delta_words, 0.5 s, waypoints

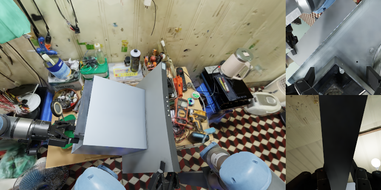R 152 612 34, 12 -38 92, -91 -41 -5, 38. L -213 653 151, 90 43 0, -31 64 71, 88. Camera 979, 8 87 48, 100 -9 0

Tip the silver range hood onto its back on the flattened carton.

R left 1 near 1 tipaway 0 close 12 L right 2 away 4 ccw 1 close 1
